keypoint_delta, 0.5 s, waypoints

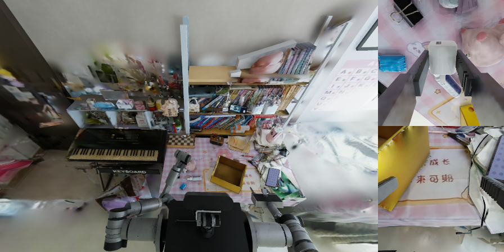R 472 1074 410, 6 62 78, 100 -3 -4, 92. L -59 1100 571, 10 99 13, 53 -16 83, 26. Camera 1203, -1 72 70, 100 2 0

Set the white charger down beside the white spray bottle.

R500500500 L542498485507503468501496529
